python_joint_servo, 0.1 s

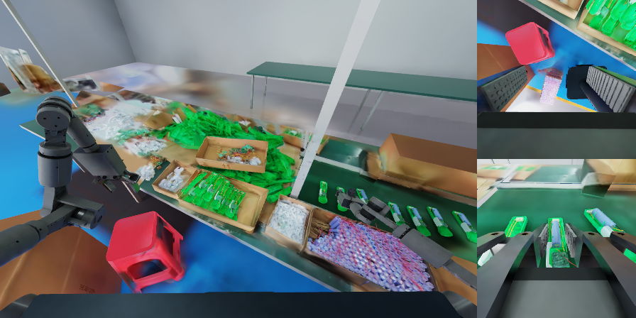R joints -96 68 81 -99 -17 53 74, 593 -576 47, 74 -38 -55, -46 -89 1, 26. L joints 37 80 -91 -110 -54 149 -54, 431 417 295, 2 -2 -100, -3 -100 2, 81. Torso joints 154. Base. Camera 56 0 774, 75 0 -66, -1 -100 -1
right.servo_j([-1.671, 1.194, 1.410, -1.727, -0.300, 0.928, 1.294])
right.gripper.move(0.026)
left.servo_j([0.653, 1.403, -1.586, -1.926, -0.937, 2.594, -0.948])
left.gripper.move(0.081)
torso.move(0.154)
base.move(0.000, 0.000, 0.000)

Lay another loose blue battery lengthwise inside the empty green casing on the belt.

right.servo_j([-1.657, 1.114, 1.434, -1.874, -0.098, 1.104, 1.210])
right.gripper.move(0.033)
